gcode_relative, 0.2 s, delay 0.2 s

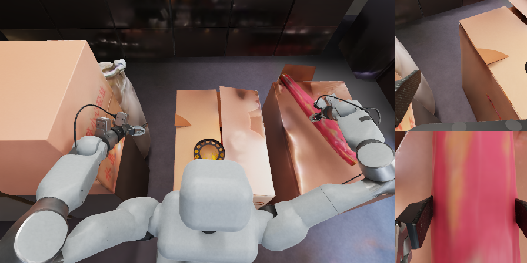R 611 -577 896, 53 -12 -84, 42 -82 39, 75. L 413 324 1042, 77 -23 -60, -27 -96 3, 100. Camera -105 34 1861, 51 2 -86, 6 -100 1

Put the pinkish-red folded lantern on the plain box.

T1 G91 G1 X3.0 Y-12.0 Z-10.3 A-0.1 B-0.2 C0.1 S33.9
